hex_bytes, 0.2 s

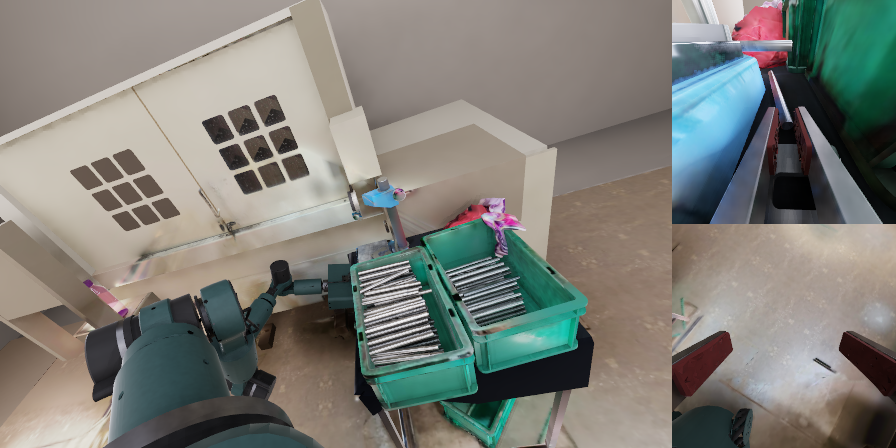R 483 835 -220, 43 87 26, 55 -2 -84, 86. L -96 634 633, 96 27 2, 2 0 -100, 10. Base. Head 58 43. Camera 645, -18 52 83, 94 33 0

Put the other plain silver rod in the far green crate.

8008008008008008000007FD7EC7E8800800800FFF800800800800800
